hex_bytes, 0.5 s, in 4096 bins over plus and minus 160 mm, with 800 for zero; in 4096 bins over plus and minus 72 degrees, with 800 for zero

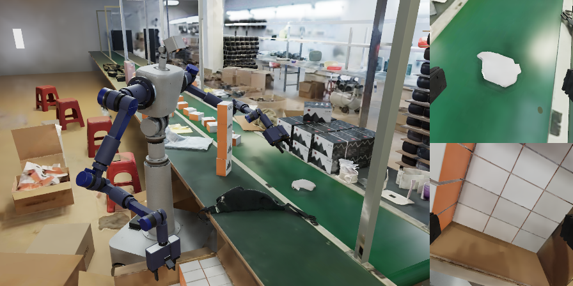R -213 998 1114, 1 100 -1, -72 0 -69, 81. L 412 670 1734, 51 62 -60, -76 -1 -65, 82. Camera 1333, 0 34 94, 100 0 0

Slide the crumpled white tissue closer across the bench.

80080080080080080000078E757D828D78B078F00F
